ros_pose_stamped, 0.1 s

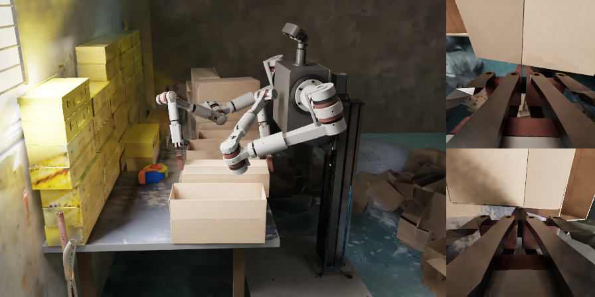R 526 56 210, -10 36 -93, 5 93 35, 0. L 136 105 208, -14 30 -95, -10 -95 -28, 0. Camera 524 1775 922, -10 -93 -34, -99 11 0
right_pose: {position: {x: 0.5263, y: 0.0561, z: 0.2098}, orientation: {x: -0.018, y: -0.982, z: -0.181, w: 0.052}}
right_gripper: {position: 0.0000}
left_pose: {position: {x: 0.1363, y: 0.1048, z: 0.2077}, orientation: {x: -0.985, y: 0.041, z: 0.075, w: 0.147}}
left_gripper: {position: 0.0000}

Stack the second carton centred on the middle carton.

right_pose: {position: {x: 0.5271, y: 0.0563, z: 0.2344}, orientation: {x: -0.001, y: -0.982, z: -0.179, w: 0.066}}
left_pose: {position: {x: 0.1441, y: 0.1025, z: 0.2305}, orientation: {x: -0.986, y: 0.036, z: 0.070, w: 0.145}}
